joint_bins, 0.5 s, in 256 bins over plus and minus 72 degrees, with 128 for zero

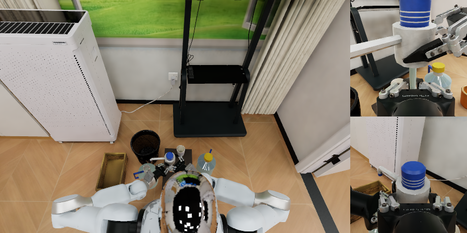R joints -32 43 -46 122 47 -20 26, 426 68 460, 64 65 -41, 74 -66 11, 68. L joints 45 -30 42 -113 -42 -7 -19, 438 55 381, 73 -59 -33, -64 -76 -6, 15. Camera -104 36 1549, 63 0 -78, 4 -100 2

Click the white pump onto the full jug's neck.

128 128 128 128 128 128 128 136 125 133 126 121 123 133 128 0
